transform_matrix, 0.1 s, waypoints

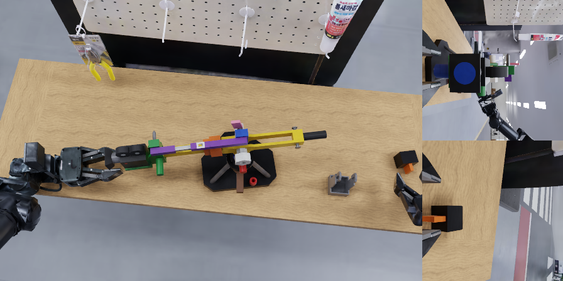R 474 -456 171, 87 21 -45, 23 -97 0, 57. L 415 243 231, 18 -98 5, -98 -18 -1, 32. Camera 136 -7 1164, 36 4 -93, 11 -99 0
right matrix: 0.435 0.230 0.870 0.474 0.099 -0.973 0.208 -0.456 0.895 -0.005 -0.446 0.171; gripper: 0.057
left matrix: -0.017 -0.984 0.179 0.415 0.049 -0.179 -0.983 0.243 0.999 -0.007 0.051 0.231; gripper: 0.032

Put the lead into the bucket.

right matrix: 0.436 0.227 0.871 0.480 0.097 -0.974 0.206 -0.463 0.895 -0.005 -0.447 0.171; gripper: 0.058
left matrix: -0.010 -0.983 0.183 0.415 0.051 -0.184 -0.982 0.244 0.999 0.000 0.051 0.230; gripper: 0.033
